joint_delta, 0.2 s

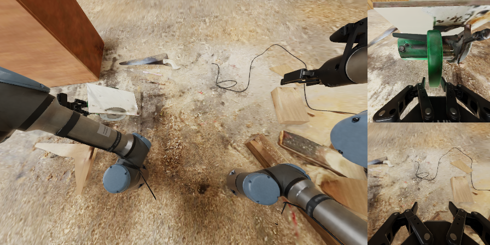R joints -73 -54 -112 -78 82 16, 373 -370 415, 46 0 -89, -1 -100 0, 87. L joints -18 -120 -96 -91 62 148, 394 667 66, 28 -65 -71, -92 -40 -1, 48. Camera 68 5 765, 35 4 -93, 6 -100 -2

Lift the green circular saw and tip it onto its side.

R500500500500500500501 L499500497503499498501
